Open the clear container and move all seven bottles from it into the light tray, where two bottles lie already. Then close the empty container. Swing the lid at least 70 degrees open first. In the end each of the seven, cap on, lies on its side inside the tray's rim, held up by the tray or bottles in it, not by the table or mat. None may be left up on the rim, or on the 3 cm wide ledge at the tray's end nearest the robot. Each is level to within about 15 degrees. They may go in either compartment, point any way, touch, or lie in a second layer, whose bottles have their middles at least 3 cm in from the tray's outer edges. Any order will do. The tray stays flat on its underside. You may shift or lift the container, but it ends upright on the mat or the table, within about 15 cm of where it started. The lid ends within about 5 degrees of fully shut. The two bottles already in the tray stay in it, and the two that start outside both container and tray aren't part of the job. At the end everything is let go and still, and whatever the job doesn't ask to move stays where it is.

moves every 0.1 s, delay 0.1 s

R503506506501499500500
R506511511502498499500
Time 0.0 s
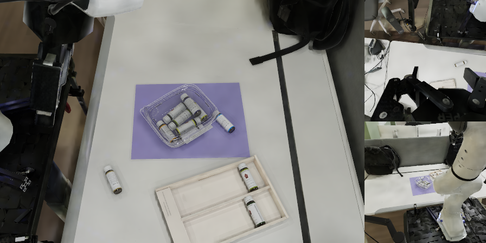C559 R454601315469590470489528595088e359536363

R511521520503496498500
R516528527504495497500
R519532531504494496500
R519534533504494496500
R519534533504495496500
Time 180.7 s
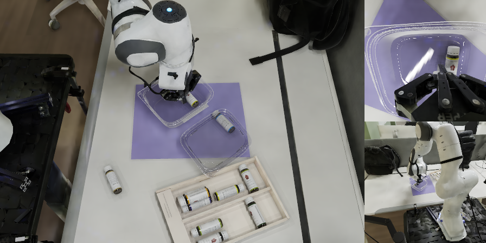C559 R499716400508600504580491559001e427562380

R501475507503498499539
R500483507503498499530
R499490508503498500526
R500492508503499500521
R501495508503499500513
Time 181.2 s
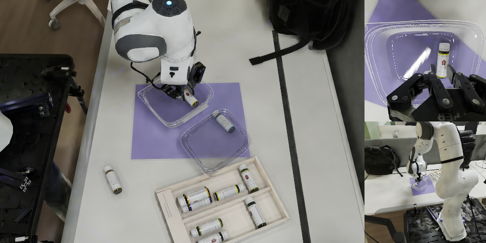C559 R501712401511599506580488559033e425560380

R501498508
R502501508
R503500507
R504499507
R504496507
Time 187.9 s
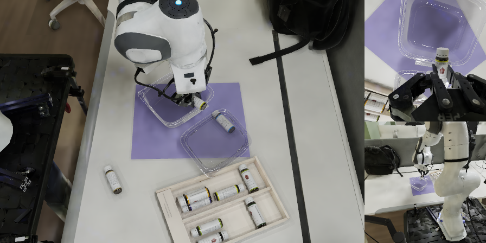C559 R506696383510599509562487577023e417551368

R504498456497481503490
R506497456497481503490
R508497456497481503490
R509498455497481503490
R509500455497481503490
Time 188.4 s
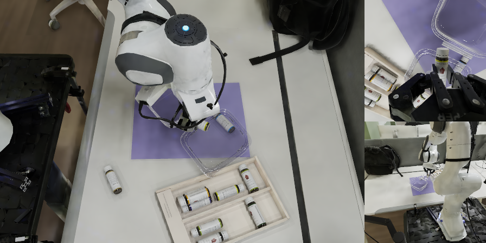C559 R507695365508599508542490590023e417551361

R510501455497481503490
R511503455497482503490
R512504455497482503490
R512505454497481503490
R512505454497481503490
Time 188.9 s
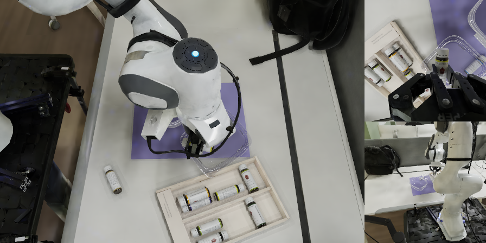C559 R509694348506600506521493598023e418552355

R512505453497481503490
R512505453497481503490
R512505453497482503490
R513506453497482503490
R513508452497481504490
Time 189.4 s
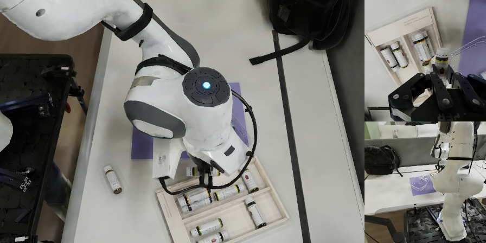C559 R512694331504600504498496600023e420555349

R513509453497481504490
R511509466498487503490
R510511469498488503490
R509511472498488503490
R509511472498489503490
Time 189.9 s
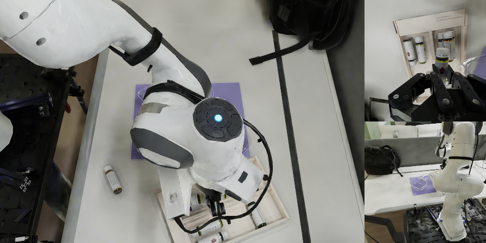C559 R514695317503600502479498598023e423558343

R507509478498492503490
R507509480498493503490
R506508483498493503490
R506508484498494503490
R505508484498495503490
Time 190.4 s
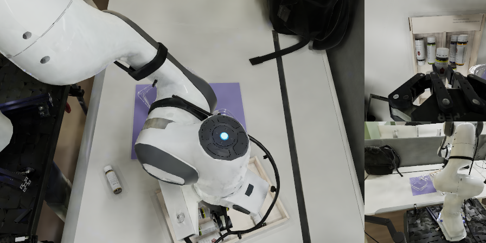C559 R516697310503600502470499595023e424561339

R504507486498496503490
R504507487499496503490
R504507487499496503490
R504507486498496503490
R504507487498496503490
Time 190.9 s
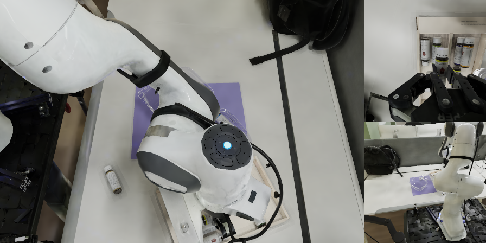C559 R516698307503600501465500594023e425563338

R503506489498497503490
R503506492499498503490
R502505493499499503490
R502504494499499503490
R502504494499499503490
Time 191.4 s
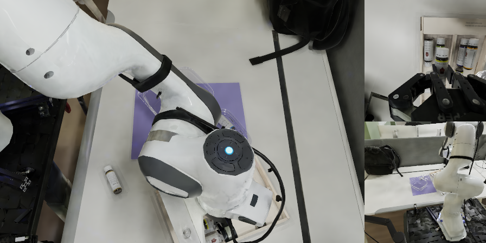C559 R517699305502600501463500593023e426564337

R502504495499499503490
R502504495
R502503497
R501502498
hold
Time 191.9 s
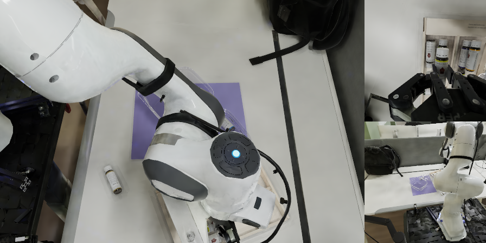C559 R517700304500600500462500592023e427565336

hold
hold
hold
hold
hold
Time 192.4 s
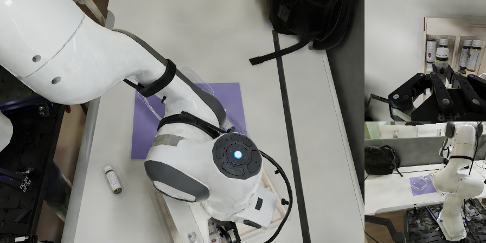C559 R517700304500600500462500593023e427566336

hold
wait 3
R498506500
R497512499
R497519499
R497525499
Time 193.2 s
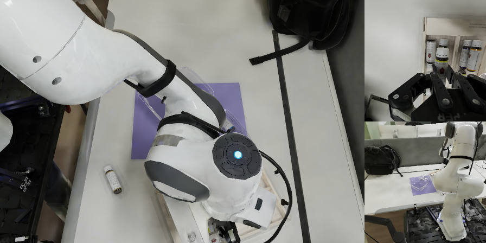C559 R517701304499600500462499593023e427566336

R498526498
R501525497
R502522497
R503519496498500497490
R504517496498500497490
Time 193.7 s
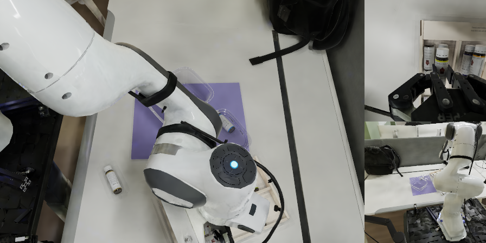C559 R515708304497600501462498593023e429569335

R504515495498500497490
R504513495
R503513495
R503513495
R503512495
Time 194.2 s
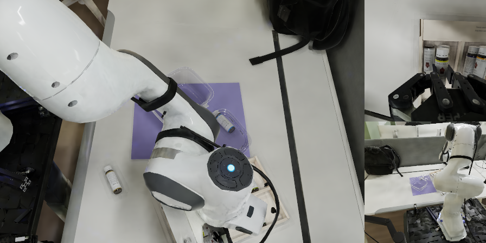C559 R515711304498600501462498593023e431571334

R503510494
R504508494
R504506494
R504505494
R504505494
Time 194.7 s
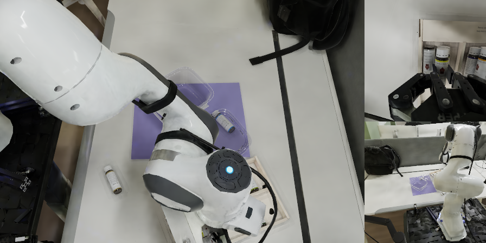C559 R515713304498600501462498593023e431572334

R503505495
R502504497499500499514
R501503499500500500505
R501501500500500500505
hold
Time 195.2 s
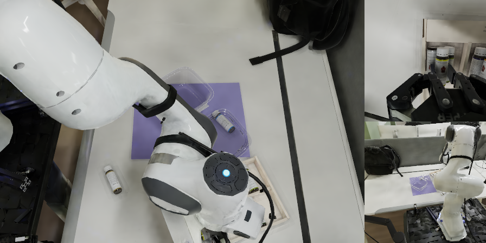C559 R515714303500600500463500593028e432573333

hold
hold
hold
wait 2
R500493501
R500486501
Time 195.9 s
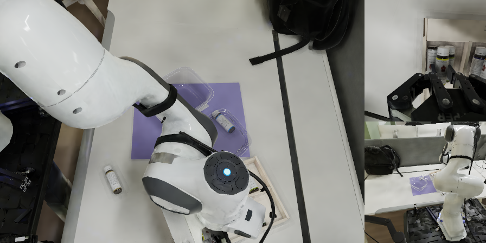C559 R516714303500600499463501593028e432572334

R500474501
R498462502
R496454503
R493451505
R491456506
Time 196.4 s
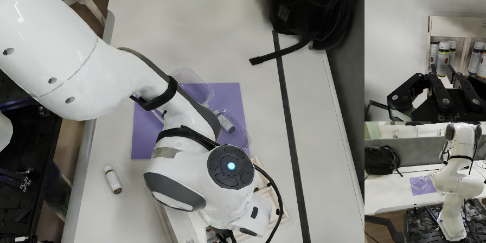C559 R518706301502600498463502593028e430569335

R489463508502500502500
R487471509502500502500
R486477510502500502500
R486484511503512502500
R486489511503524502500
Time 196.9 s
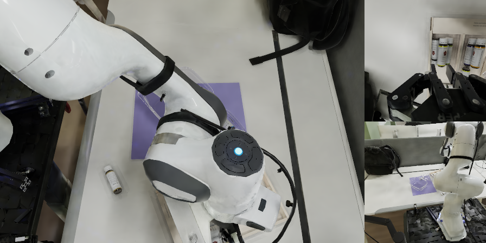C559 R519695300502600498464503593028e426564337

R486492510503544502500
R486494508502559502500
R486494508502568502500
R487494508502572502500
R487493508502574502500
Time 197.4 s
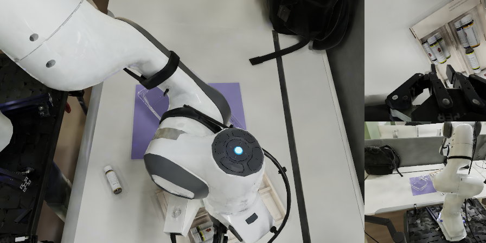C559 R519695301502600499526501597028e427563341

R487493507502575502500
R486494507502575502500
R486495507503576501500
R486496507503576501500
R486497507503576501500
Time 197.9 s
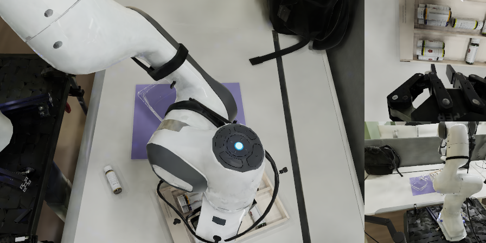C559 R519694301502600498594499533028e429563347

R487498507503576502500
R487500507503576502500
R488501507503576502500
R489503506503576501500
R489504506503565501500
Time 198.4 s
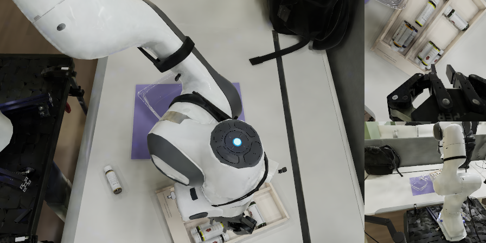C559 R519692302502600498580497440028e431564354

R489504506503555502500
R485504512507540503511
R483503519511528503511
R480502526516522503508
R477501531519521503500
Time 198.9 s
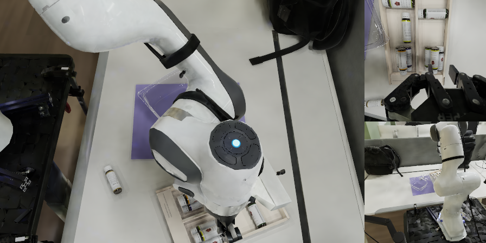C559 R518693304501600501533501406039e432564358

R475499535522521502500
R474497538523521502500
R474494542524520501500
R474492544524520501500
R474491545524520501500
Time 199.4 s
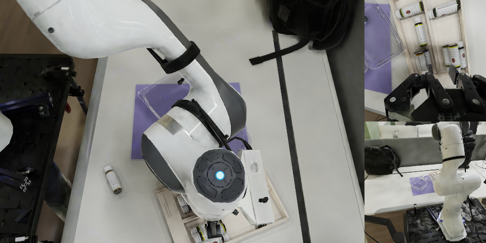C559 R512695313502597522508522403038e430563355

R474490545524520500500
R475490545524520500500
R475489545524520500500
R475489545524520501500
R476488544524519501500
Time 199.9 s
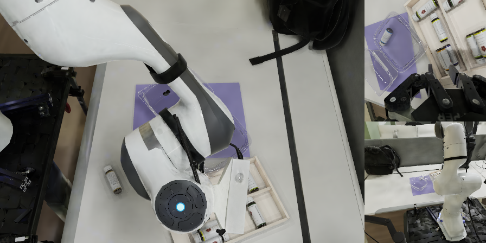C559 R506696325511589544485545412038e427560352

R476487544523519500500
R477487544523520500500
R478488543523520500500
R479490541523520500500
R484489531518514500500
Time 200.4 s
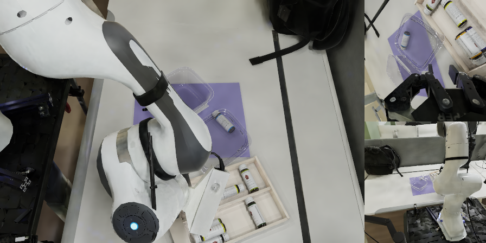C559 R501696337523576561465565432038e424558350

R487492527517513499500
R491493525516513499500
R492494523515512498500
R493497520514510498500
R494499517513509498500
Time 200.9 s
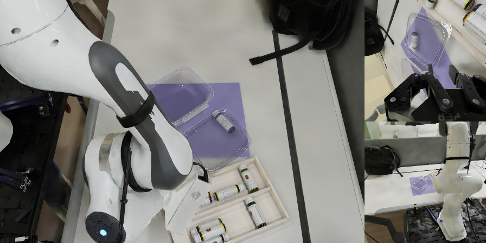C559 R498697344534566567454574451038e424558348

R496501515512508498500
R497501513510506498500
R497501512510506497500
R498501512510506497500
R498500511509505497500
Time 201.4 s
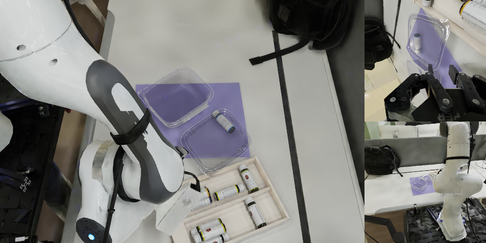C559 R497700346540559570449578464038e425560346

R498499509507503497500
R498496508505502496500
R499494508504501496500
R499492508504500496500
R499492508503500496500
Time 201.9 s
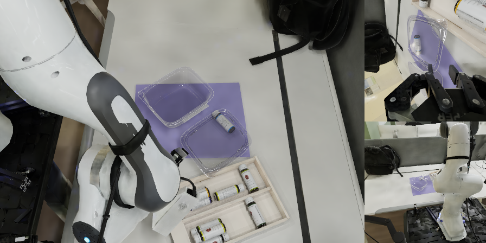C559 R497702347543557571447579469038e427562344

R499492508503500496500
R498493506503500497500
R497494504
R498495502
R499496501
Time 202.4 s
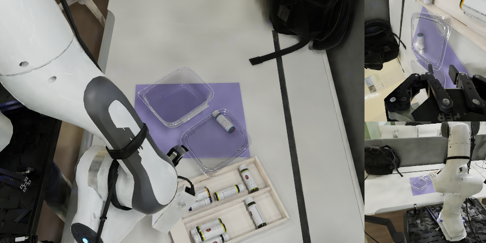C559 R497701349544553572450581471038e426562343

R499497501
R500497501
hold
hold
hold
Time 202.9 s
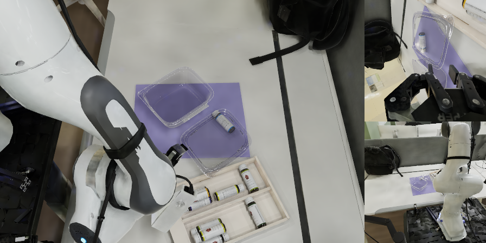C559 R497699349544552573450582471038e425561343

hold
R499502500
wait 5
R503507504
R506513508
R509519513
R511525516
R512526515
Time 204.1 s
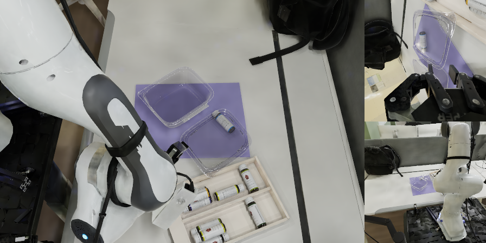C559 R498700352545552573450582472038e426561343

R514524513
R515522510
R516520509
R515519508
R515519508
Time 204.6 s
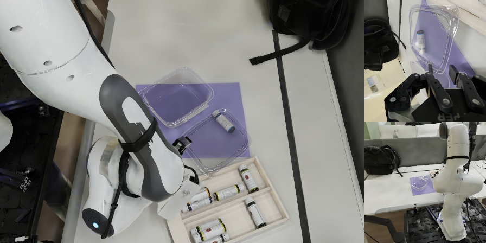C559 R500705358544552573449582473038e429565345

R512516505498500500490
R510514501498500500490
R508511499498500499493
R508510498
R507509497
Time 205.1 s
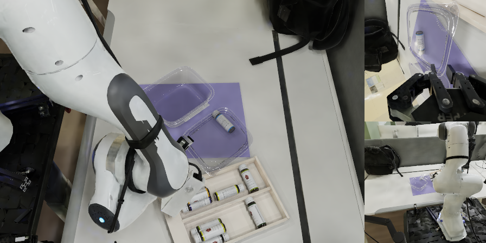C559 R502707360544552573449582472028e431566346

R507509498
R506508498
R504507499
R502504500
hold
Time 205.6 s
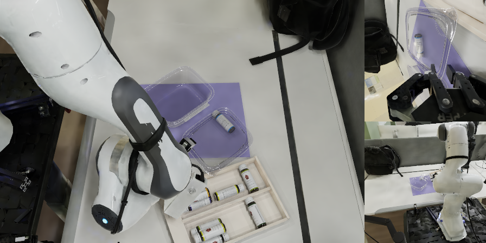C559 R503710359545553572450582471028e432568345

R501493501502501495472
R502485501503502491472
R502477503505502486474
R500470504507502483484
R497466504506500481490
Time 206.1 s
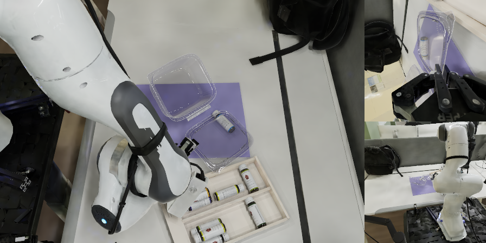C559 R507707360550547572458586473009e433568345

R495462504505498480493
R493465504501496479495
R492469504497495479500
R491472505495494477500
R490475505493494476500
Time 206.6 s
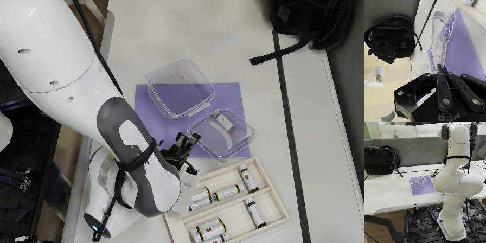C559 R508700361557534575482594471003e431568341

R489477504490494476498
R488478504489495476498
R487478505488495477498
R486478506487495477498
R485478506486495478498
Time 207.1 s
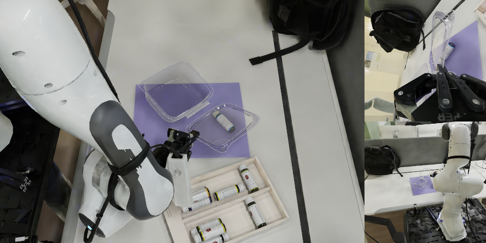C559 R507697361559529575513589456003e430567340

R484478507485495478498
R483478509485496479498
R482479510484496479498
R482480511484496480498
R482480511483496480498
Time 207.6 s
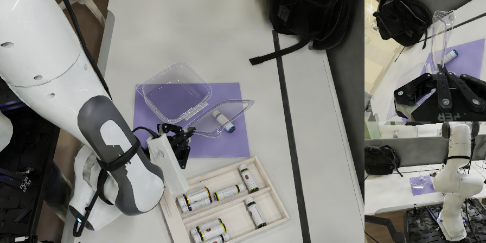C559 R505694363562528573539570440003e428564342

R482482512482497481498
R482483512481497481498
R481485512481497481498
R480486512481497482498
R480487512481497482498
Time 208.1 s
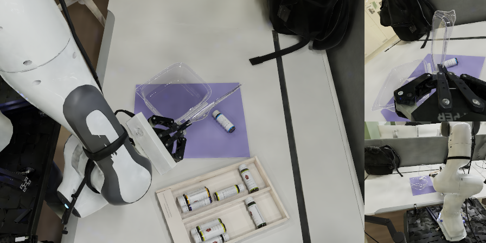C559 R502691366566528569557541429003e425560344

R480489512481498482498
R479490512481498482498
R479491513481498482498
R479491513481497482498
R480491513481497482498
